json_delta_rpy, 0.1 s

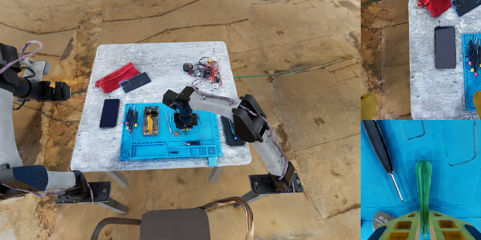R 268 -33 25, -2 -1 -100, 0 -100 1, 7. L 274 439 311, 49 -2 -87, -1 -100 2, 94. Camera -170 13 876, 49 -3 -87, -5 -100 0

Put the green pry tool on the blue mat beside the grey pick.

{"right": {"grip": 0.20}}
